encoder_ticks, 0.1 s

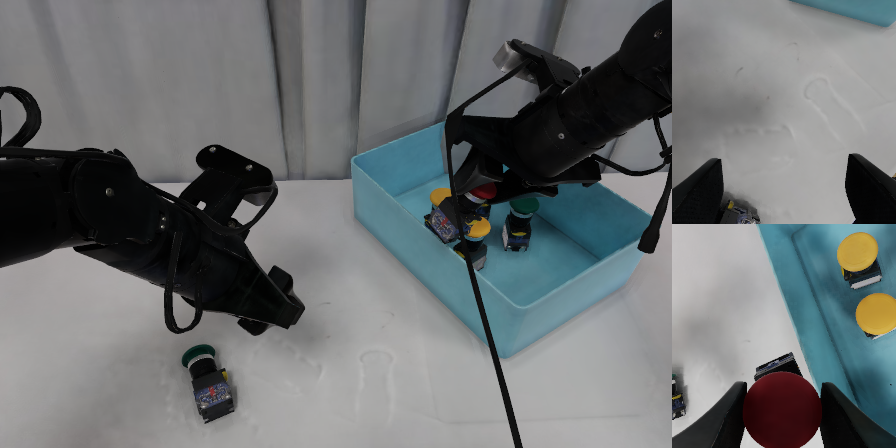R joints 4 115 -97 32 57 -14, 475 -163 198, 34 47 -81, 15 -88 -44, 37. L joints -28 101 -68 -24 32 29, 366 51 162, 37 -44 -82, -66 -74 10, 65. Camera -4 -12 576, 75 -1 -67, -2 -100 -1
2094,3356,947,2414,2696,1894,37,1724,3196,1275,1772,2412,2373,65

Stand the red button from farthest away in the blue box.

2074,3374,923,2302,2651,1887,0,1714,3218,1285,1834,2426,2214,66
